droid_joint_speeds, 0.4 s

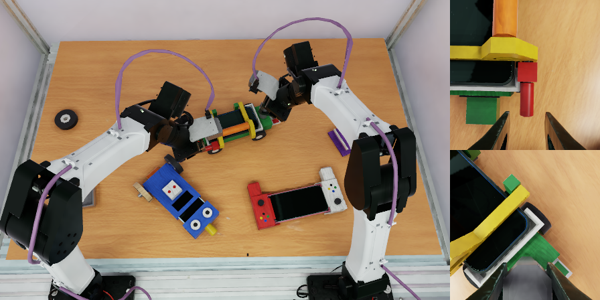R joints 14 123 100 -45 -22 -45, 466 -121 89, 23 45 -86, 90 -45 1, 30. L joints -29 107 76 -36 18 39, 351 55 90, 17 -45 -87, -95 -32 -2, 27. Camera 0 -3 863, 40 -1 -92, -1 -100 1

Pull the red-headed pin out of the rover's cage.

[0.00, 0.00, 0.00, 0.00, 0.00, 0.00, 0.83, 0.01, 0.07, -0.09, 0.17, 0.03, -0.01, 0.71]
